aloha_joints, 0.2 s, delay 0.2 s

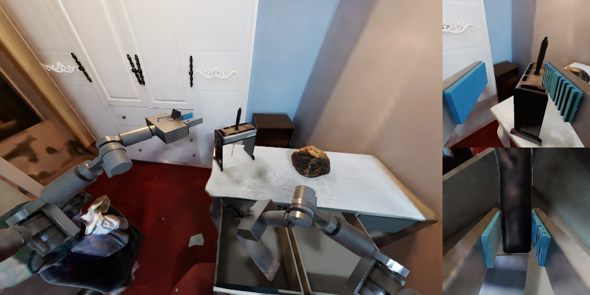R joints 133 -80 33 98 -146 78 16, 337 -81 -28, 38 42 -83, 74 -67 0, 26. L joints -132 -69 139 -105 -22 32 -24, 583 111 319, 71 -70 -9, -70 -71 0, 55. Torso joints 46. Base. Camera 58 1 593, 77 0 -63, 0 -100 0
[-2.299, -1.198, 2.433, -1.840, -0.381, 0.560, -0.419, 0.75, 2.317, -1.393, 0.568, 1.709, -2.556, 1.356, 0.278, 0.35, 0.046, 0.000, 0.000, 0.000]

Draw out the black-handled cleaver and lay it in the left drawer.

[-2.299, -1.198, 2.433, -1.840, -0.381, 0.560, -0.419, 0.75, 2.346, -1.417, 0.524, 1.612, -2.518, 1.356, 0.267, 0.00, 0.046, 0.000, 0.000, 0.000]
